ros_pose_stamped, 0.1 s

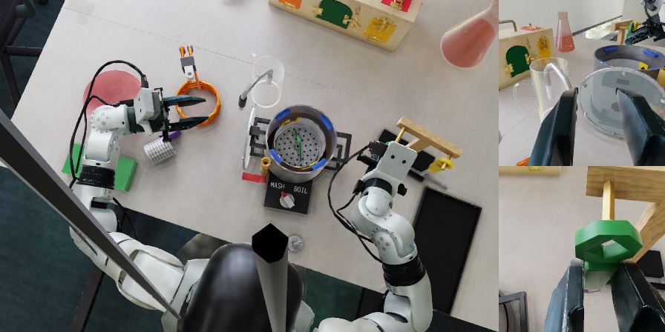R 366 -147 117, 85 -5 -53, -6 -100 0, 16. L 295 206 160, 53 -85 0, -85 -53 0, 29. Camera 87 24 936, 18 7 -98, 38 -92 0
right_pose: {position: {x: 0.3661, y: -0.1469, z: 0.1169}, orientation: {x: 0.873, y: -0.027, z: 0.486, w: 0.015}}
right_gripper: {position: 0.0156}
left_pose: {position: {x: 0.2949, y: 0.2065, z: 0.1595}, orientation: {x: 0.617, y: -0.345, z: 0.618, w: 0.344}}
left_gripper: {position: 0.0291}

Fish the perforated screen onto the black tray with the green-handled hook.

right_pose: {position: {x: 0.3622, y: -0.1471, z: 0.1150}, orientation: {x: 0.875, y: -0.030, z: 0.483, w: 0.015}}
right_gripper: {position: 0.0000}
left_pose: {position: {x: 0.2950, y: 0.2064, z: 0.1596}, orientation: {x: 0.616, y: -0.346, z: 0.619, w: 0.344}}
left_gripper: {position: 0.0297}
